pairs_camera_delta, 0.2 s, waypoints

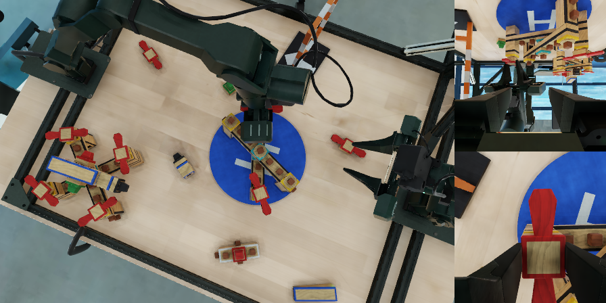R 78 -99 670, 26 16 95, -3 99 -16, 31. L 244 13 569, -81 -25 53, -38 92 -14, 49. Camera 766, -1 -15 -99

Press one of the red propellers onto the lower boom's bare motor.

R: position x=-1 y=+1 z=+7 rotation rx=+0.4 ry=-1.0 rz=+0.2 grip=-11 | L: position x=+0 y=+0 z=+0 rotation rx=+0.0 ry=+0.1 rz=+0.0 grip=-1
